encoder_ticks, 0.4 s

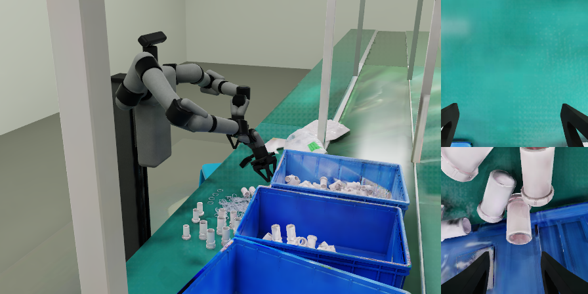R joints -56 22 -75 -87 -63 -5 -66, 509 -14 81, 44 -11 -89, 25 97 0, 43. L joints -4 73 -7 -142 -25 -49 -92, 309 176 140, 1 -1 -100, -1 100 -1, 89. Camera 894 -1727 848, -31 89 -34, 94 33 0
1416,2298,1194,1053,1333,1989,1301,43,2006,2877,1970,433,1767,1486,1004,89

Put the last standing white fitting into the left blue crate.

1440,2255,1197,1118,1311,1976,1317,44,2006,2877,1970,433,1767,1486,1004,89
